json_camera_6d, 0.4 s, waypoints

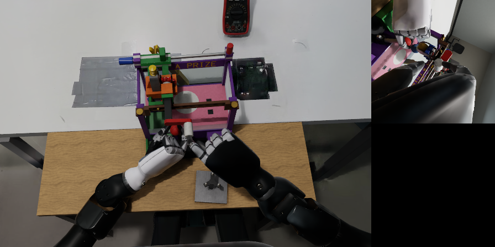R 18 36 704, -65 -44 62, -54 -32 -78, 30, tips -6 86 169, -6 140 177, -16 97 119, -34 98 119, -51 98 109. L -28 2 835, 19 -94 29, 88 3 -47, 16, tips -13 98 168, -14 142 176, 1 103 122, 22 107 121, 38 110 118. Camera 872, -3 -40 -92
{"right": {"position": [0.018, 0.036, 0.704], "rotation": [-0.537, 0.843, 0.029, -0.538, -0.316, -0.782], "gripper": 0.030, "thumb": [-0.006, 0.086, 0.169], "index": [-0.006, 0.140, 0.177], "middle": [-0.016, 0.097, 0.119], "ring": [-0.034, 0.098, 0.119], "little": [-0.051, 0.098, 0.109]}, "left": {"position": [-0.028, 0.002, 0.835], "rotation": [-0.429, -0.347, -0.834, 0.884, 0.031, -0.467], "gripper": 0.016, "thumb": [-0.013, 0.098, 0.168], "index": [-0.014, 0.142, 0.176], "middle": [0.001, 0.103, 0.122], "ring": [0.022, 0.107, 0.121], "little": [0.038, 0.110, 0.118]}}

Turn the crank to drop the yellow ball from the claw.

{"right": {"position": [0.020, 0.029, 0.699], "rotation": [-0.556, 0.831, 0.039, -0.523, -0.313, -0.793], "gripper": 0.036, "thumb": [-0.006, 0.087, 0.169], "index": [-0.006, 0.139, 0.177], "middle": [-0.016, 0.097, 0.119], "ring": [-0.034, 0.098, 0.119], "little": [-0.051, 0.098, 0.109]}, "left": {"position": [-0.035, 0.009, 0.845], "rotation": [-0.410, -0.358, -0.839, 0.894, 0.024, -0.447], "gripper": 0.000, "thumb": [-0.014, 0.097, 0.169], "index": [-0.014, 0.142, 0.176], "middle": [0.001, 0.103, 0.121], "ring": [0.022, 0.107, 0.121], "little": [0.038, 0.110, 0.118]}}
